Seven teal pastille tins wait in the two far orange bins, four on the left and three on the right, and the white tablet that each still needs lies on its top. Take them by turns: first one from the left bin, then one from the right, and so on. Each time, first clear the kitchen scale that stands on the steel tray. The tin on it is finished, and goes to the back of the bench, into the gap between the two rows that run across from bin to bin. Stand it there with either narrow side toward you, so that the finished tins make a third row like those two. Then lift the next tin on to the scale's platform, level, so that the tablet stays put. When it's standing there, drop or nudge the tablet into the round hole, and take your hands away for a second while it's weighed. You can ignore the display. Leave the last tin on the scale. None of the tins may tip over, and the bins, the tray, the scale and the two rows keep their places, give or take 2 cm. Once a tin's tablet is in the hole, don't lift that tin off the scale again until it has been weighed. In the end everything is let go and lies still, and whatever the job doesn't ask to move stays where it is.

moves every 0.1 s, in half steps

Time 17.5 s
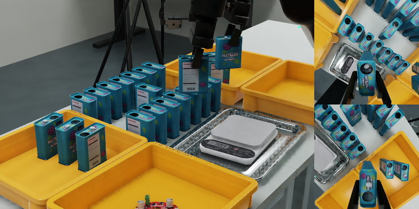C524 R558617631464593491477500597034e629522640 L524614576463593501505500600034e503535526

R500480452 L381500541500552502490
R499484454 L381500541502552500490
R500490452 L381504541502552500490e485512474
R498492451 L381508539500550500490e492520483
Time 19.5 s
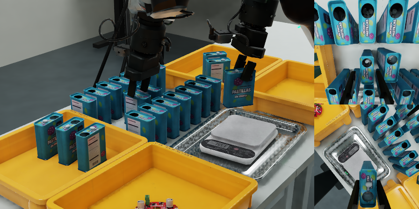C524 R558623567463592489471500596034e600547630 L489638588470593522559500580040e505550523

R507572457 L498442502
R505568474 L498456502
R503548490 L500478500
R505530495 L500492502
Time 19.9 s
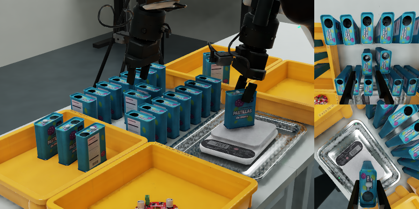C524 R558634563464593489471500596034e598556626 L488631588470593523560500580040e502546521

R502514496
R502506498
R502502498500498500516
R502502498500500500516
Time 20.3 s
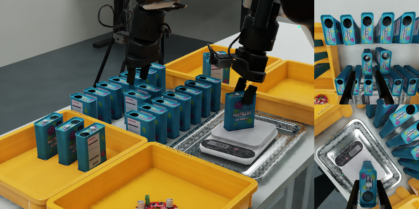C524 R558635563464593489470500595042e598556625 L488630588470593523559500580040e502546521

R502502498500500500512
hold
hold
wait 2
R502482500
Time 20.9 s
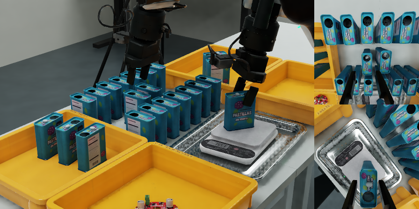C524 R559635562464593489470500595049e598556625 L488631588470593523559500580040e502546521

R502466500
R498452502e501486508
R500448504e503486508
R500462502
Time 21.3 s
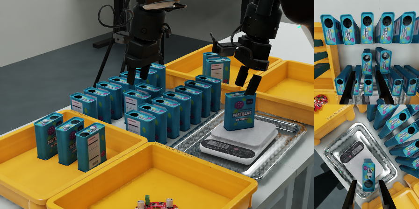C524 R560627562464593489470500595049e598554627 L488631588470593523559500580040e502546521

R496476502
R496488502
R496494502
hold
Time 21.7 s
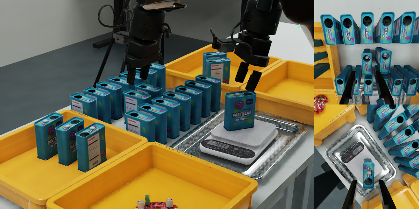C524 R559624562464593489470500595049e597552627 L488631588470593523559500580040e502546520

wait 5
R479504512500500498500 L490498479498514500509
R457508523500500496500 L481498459498530500509
R442514530500502496500 L462498427496548498506
R444520528500500496500 L456498408496562498500
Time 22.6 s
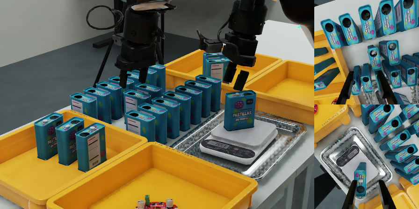C524 R551627567467594489470500595049e596551627 L485630578479593529580500559049e496544510

R466520514 L445496397496564500500
R488518503 L448496395496566498500
R508512499 L448496395494566497500e479488403
R518508502 L448496395494566499500e488492410
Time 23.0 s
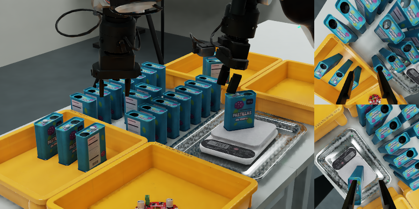C524 R549629569467594489470500595049e596551626 L474629557496595532599500511049e490540491

R526504505 L451496398496566500500
R532504506 L450496396496566502500
R533504508 L449496399496562502500
R533502508 L451496404496560502500
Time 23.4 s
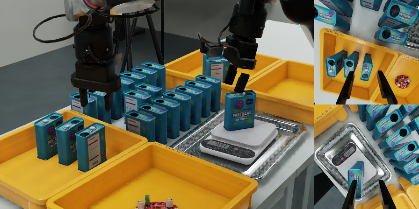C524 R554629570467594489470500595049e599551629 L465629537511596527592500461049e489536477

R522484503e517502508 L460496425498546502500
R512466497e505496505 L470496444498532502500
R510444479 L485496474500514502500
R518434466 L491498491
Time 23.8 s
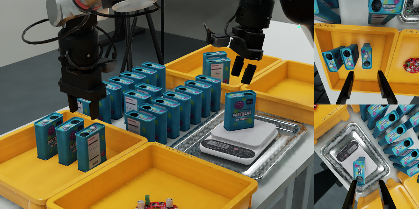C524 R558621568468594490471500596049e600549630 L461629528515596523583500444049e490534472

R514444463
R511458471
R506480485
R501494492
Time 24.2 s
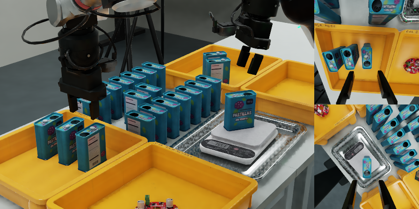C524 R560614564467594489470500595049e596548628 L461628528515596523583500444049e490535472

hold
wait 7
R496524500 L504518504
R492546497500500504500 L507536509
R496574496 L513562508
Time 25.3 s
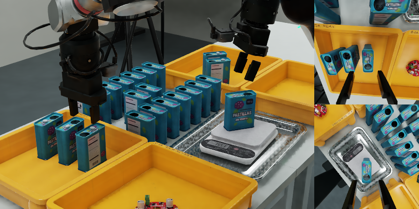C524 R558620563465593489470499595049e597551627 L461633529514596524583501444049e490537473

R498592496498500502500 L509576505
R502582498 L510570501
R506566499 L506554501
R504534498500500500476e515526492 L502528500498502498476
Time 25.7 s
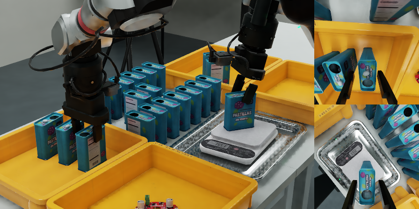C524 R558635563464593489470500595044e600558625 L461645530515596523583501444044e491544477

R506512499500500498476e511516495 L504510498498502498476
R500500498498500500486 L504502500500500500486
R498500500498500500492 L502500502500500500492
R498486502500500500492 L502500500500500500492
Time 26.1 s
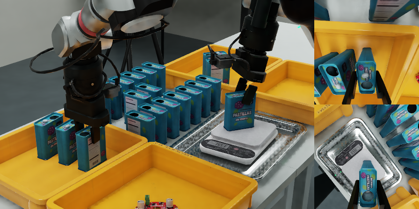C524 R559635563465593489470500595034e601559625 L462646530515596523583500444034e491545478

R496474502500500500492 L500500498500500500492
R489458505 L502480500
R487452511 L500462500
R485456510 L496452502
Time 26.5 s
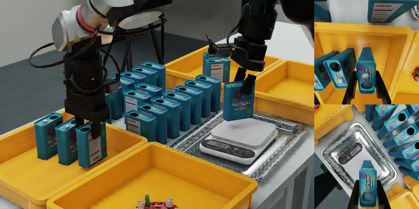C524 R557627564465593489470500595034e600556626 L462641529516596523583500444034e491543476

R489466507 L498454502
R494482503 L498472502
R496492502 L498490504
hold
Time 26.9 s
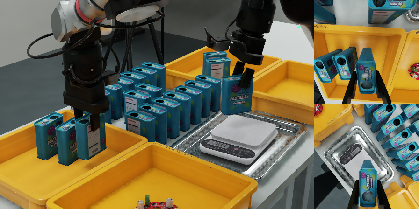C524 R556624565465593489470500595034e599553627 L462637529515596523583500444034e490539475

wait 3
R484480514500508500490 L500478502
R471460527500516500490 L500458502
R437450553502530502490 L504434504
R419450571500542502490 L513422506500496500490
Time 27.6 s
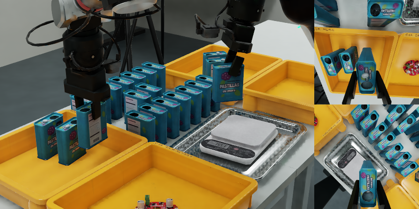C524 R548617572464593494485500599034e597549628 L463628530516596523583500444034e490535472

R404468585500550502490 L527430511500494500490
R401488589500552502490 L537444514502494502490
R399498589500552500490e476510483 L545462513500496500490
R399498587500552500490e467514474 L545472513500496500490
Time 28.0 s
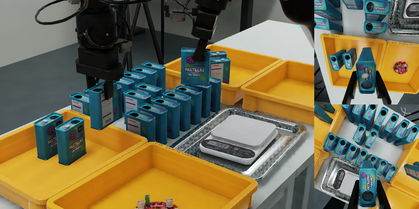C524 R528614591463593508522500598034e593547627 L472618533515596524586500449034e490528469

R402500585500552500490 L545482515500494500490
R401500587500552500490 L545486515500494502490
R411522576500546502490 L545490513500494502490
R424548564500540502490 L547492513500496500490e500510498
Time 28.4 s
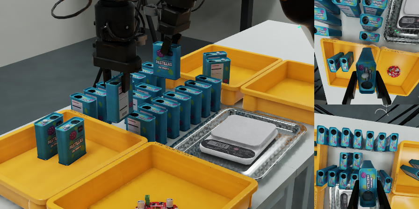C524 R509617608468593520554500584034e584548620 L481615536513596524588500453034e490528470

R462592534500522500490 L547496513500496500490e500514500
R489620511500508498490 L551500516502494498490
R506624499 L551500514500494500490
R504604500 L549500514500494500490
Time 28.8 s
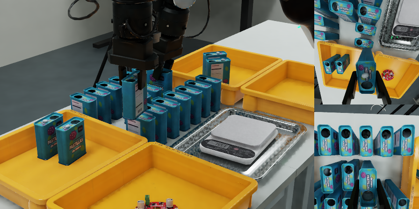C524 R505638611470593522560500580034e580556611 L490615539511596525591500458034e489530471

R502568500e498534468 L551500516500496500490
R506540499e500524480 L549500516500496500490
R500516496 L554500518500494500490
R500506498 L558500519500494500490
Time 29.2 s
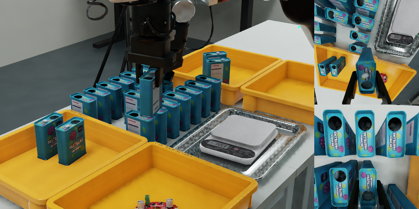C524 R506646611470593522560500580034e579560606 L500615542510596526593500464034e489532475

R498502500500498502514 L584500526500492498490
R498500500500498502507 L603500534500488500490
R500484500 L618500538500488500490e507558575
R502466502 L622500540502488498490e518566587
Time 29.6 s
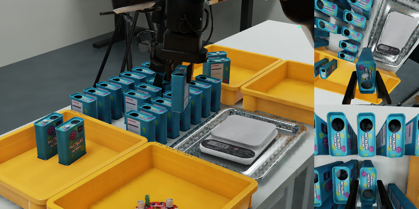C524 R506643610470593522559500580041e580559608 L521615549506596526597501474034e490540488

R500444502 L628506541502486496490
R498432502 L626508539500486498490
R498442500 L622522538500488500490
R498458500 L616534538500488500490
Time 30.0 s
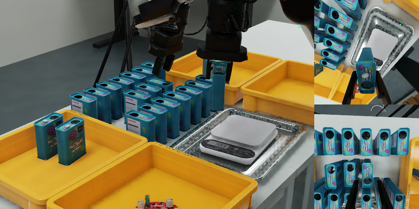C524 R506632611470593522559500580040e581555612 L545618557503596527599501487034e498552507

R500480500 L594554527500490498490
R500492500 L574566521500492498490
L545572507
L530570503e527528511
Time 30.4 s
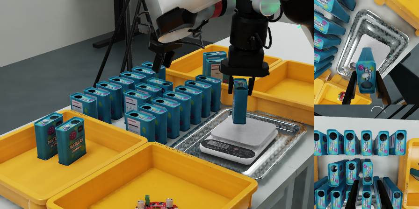C524 R505630610469593522559500581040e581554613 L558631561502596528600500492034e508562516

L510550499e513514506
L504530498
L502512500
L504506498
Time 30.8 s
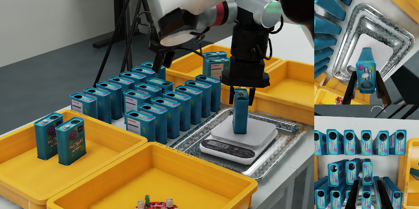C524 R506630610469593522559500581040e581554613 L558636561502596528600500492034e509563516

L504500500500500500517
L502500498500500500517
L500484498500500500512
L500468496
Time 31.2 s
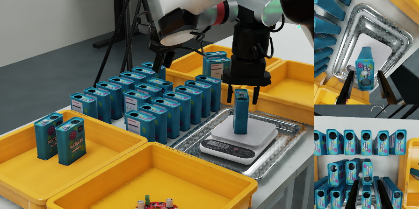C524 R506630610469593522559500581040e581554613 L559634561502596527600500492049e509563517

L498454498
L498450498
L498462500
L498478500
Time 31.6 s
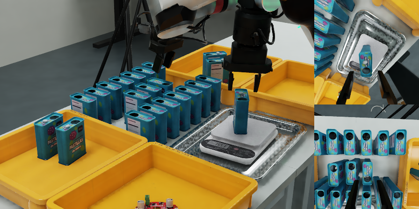C524 R506630610469593522559500581040e581554613 L559626560502596528600500492049e508560518

L498492498e493480509
Le495482509
hold
hold
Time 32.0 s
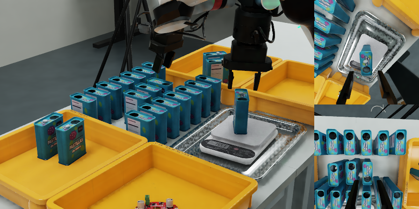C524 R506630610469593522559500581040e582554614 L559625560502596528600500492049e507557519

hold
R516500516500492500509 L484504520506500499500
R533498532500484500509 L469508541514500500500
R558498559500474500506 L458516549518498500500
R571496569500464500500 L460522548518498498500
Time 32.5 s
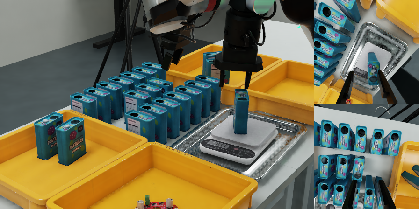C524 R514630618467593517545500589049e591554622 L553627568503593538600500491049e505557516

R581496582500462500500 L473524527510498499500
R581494580500462502500 L489522507
R585494584500462502500 L501512494
R585494582500460500500 L501504488
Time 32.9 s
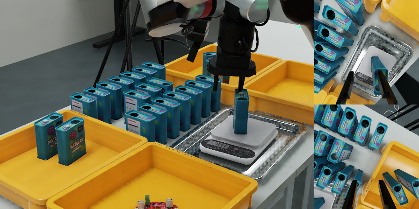C524 R532629635463593506516500599049e609550633 L551630570503591540600500492049e504558514

R585494584500460500500e580484525 L500500482
R583492584500462502500e574486519 L499502478
R581494580500466502500 L499502476
R576494577500466500500 L499502474
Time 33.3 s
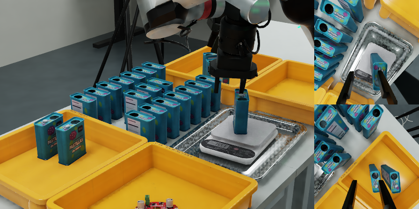C524 R549628651463593494486500599049e622546637 L551630566503591540600500492049e502558511

R556496559500476500500 L497502473
R539496543502484502500 L497502473e496510479
R518498520500492502500 L500482484e497504488
R505498511 L503464492
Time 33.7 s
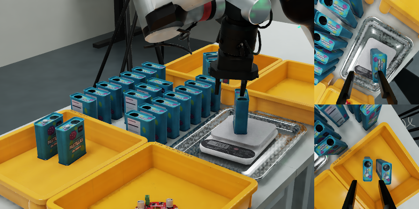C524 R557628658464593491476500597049e627544637 L551628561503592540600500492049e502559509

R496498502 L521444494496500500500
R494498499 L535434490490500501500
R494496499 L541442497494502501500
R496498500 L532456500496502502500
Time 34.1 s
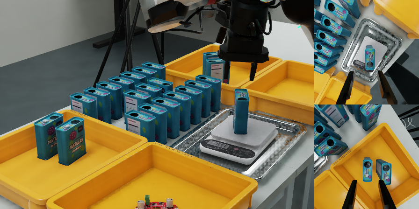C524 R556628658464593491476500597049e627544637 L556617559502594535600500493049e503556515

L518478498
L508492503e499484512
Le495486505
hold
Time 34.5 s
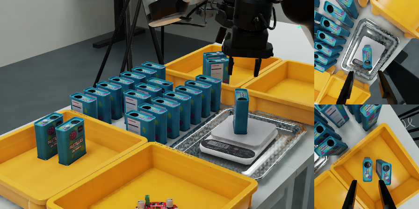C524 R556628658463593491476500597049e626544637 L558615560502594534600500492049e504554518

hold
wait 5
R496518500 L500522504502500500500
R490536499 L501546510504500498500
R492562497 L503574506504500498500
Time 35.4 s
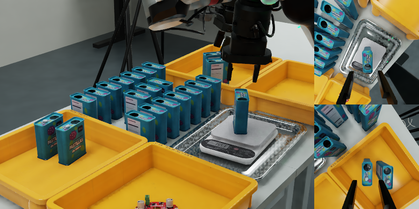C524 R554632658463592491476500597049e624547636 L558621561503593537600500492049e504556517

R494576497 L503590506
R502568496 L504580498
R504554496 L504564496
R504528500500500498476 L504534498500500500476
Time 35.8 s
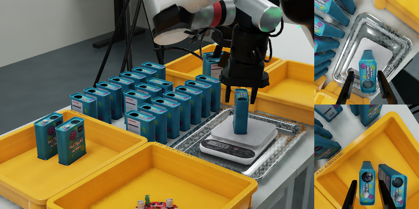C524 R554644657463592491476500597044e620553634 L558636562502593537600500492044e507562514

R504512498500500498476 L504510498500500500476
R504502502500500500486 L504500500502500500486
R504502500500500500492 L502500500502500500492
R504502500500500498492 L502486500500502498492
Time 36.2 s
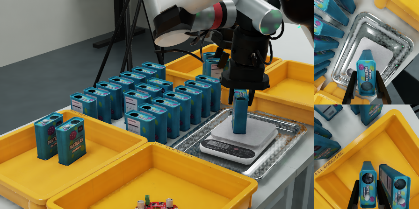C524 R554645657463592491476500597034e620554634 L558636561503593537600500492034e507562514

R504502500500500498492 L500474502500502498492
R504482500 L491458509
R504462500 L489450511
R500454504 L488456513
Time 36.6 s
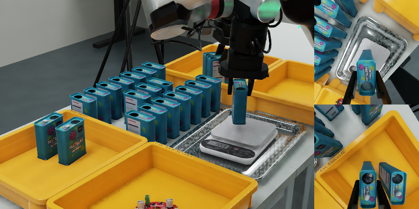C524 R555640657464593491476501597034e621552635 L557628562503593537600500492034e505559514

R496454502 L491466511e496490504
R496472502 L493482505e500500500
R496488502 L500492504
R498496500
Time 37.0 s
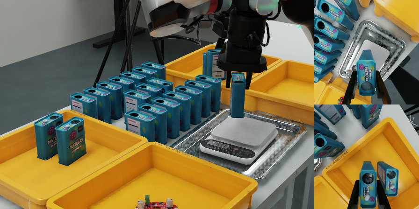C524 R554636657464593491476500597034e623549636 L556625564503593538600500492034e504558514

R498496500
R498496500
R498496500
R498498500
R498498502
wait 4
R500480500 L482480502500492500490
R500460500 L465462506500486500490
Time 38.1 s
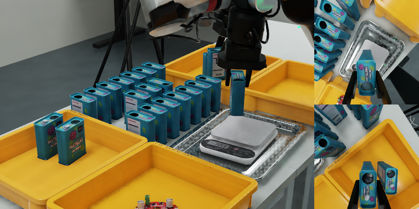C524 R554633657464593490476501597034e623548636 L554623564502593537600499495034e503557513

R499434494 L424450515500472502490
R500422484502498502490 L399446519500462502490
R500432468502494502490 L374464524502454502490
R501448458 L368486525502452502490
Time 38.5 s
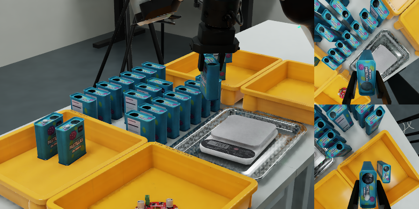C524 R554620652463593490474500597034e628541638 L534614568492593537598500521034e497550508

R502466450500494500490 L366498523500450500490
R504476452500494500490 L369500521500450500490
R506486452500494498490 L367500521500450500490
R506488452 L369500521500450500490
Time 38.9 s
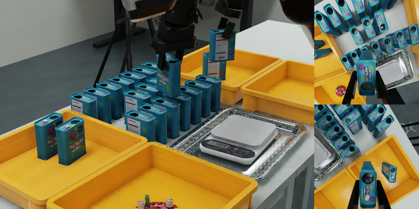C524 R554615642464593489471500596034e631537639 L508615572480593532584500554034e494547503

R504492450500494500490 L368500523500452500490
R506498450500494500490 L368500523500452500490e506504517
R506500452500494500490 L391528520500458500490e515522524
R506502452500494500490 L418558515500466500490
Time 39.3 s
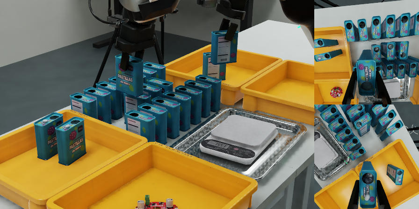C524 R555614632464592487467500594034e632537639 L483618577471593524563500577034e496549506

R506502450500494500490e502514498 L459598505500482498490
R506504448e500516496 L486618502
R502502448500494500490 L503618494
R504502450500494498490 L502598496
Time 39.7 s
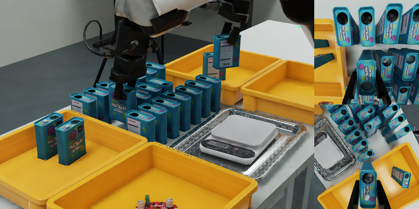C524 R556614622465593486464500593034e632539639 L480640578470593523560499580034e502557510

R504502448500494498490 L500562496
R502502448500494500490 L500536496
R503502442500494500490 L496514500
R505502438500492500490 L498504500
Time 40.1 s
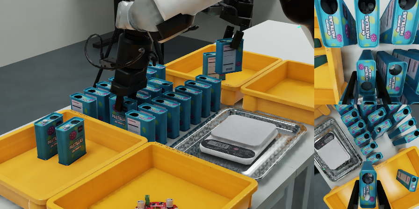C524 R556614611465593485461500592034e629542638 L480646577470593523560500580034e504560512

R506502412500488500490 L498500500500500502514
R506502392500488500490 L498500500500500502507
R507504374498486500490 L500482500
R505508374500486500490 L500464500
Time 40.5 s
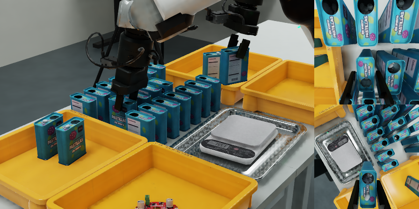C524 R557614590467593483454500589034e621549635 L480644577470593522560500580040e504560512

R507522374500484500490 L494442499
R506534376498484500490e438578448 L494432499e484484484
R508554400498488500490e458574447 L494440501e487488488
R507568420498492500490 L498458500
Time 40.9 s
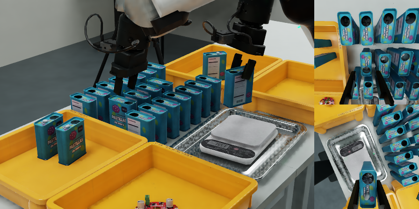C524 R557622568467592480447499584034e610562627 L480633577470593523560500580040e501557509

R510574453 L496478498
R508570469 L494490499
R506552487 L496498498
R505532493
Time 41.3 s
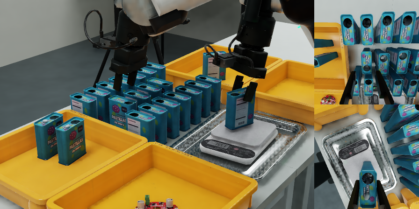C524 R558634563468593480446500584034e610569622 L480631577470593523560500580040e500556509

R502514498
R504506496
R502502496500498500516
R502502496500498500516
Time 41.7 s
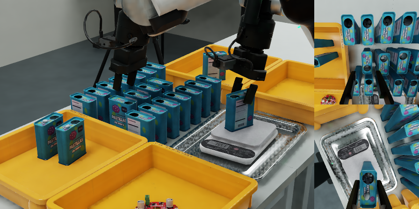C524 R558635563468593480446500584042e610569621 L480631577470593523560500580040e500556509

R504486498503498492512
R504468500508498487500
R498452502510500487500
R500450500510500485500
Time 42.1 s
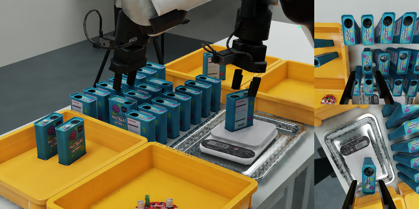C524 R560629563478596485445501584049e603567620 L480631577469593523560500580040e500556508

R498462500507500491500
R496478500504500496500
R500492500e479474508
Re483476510
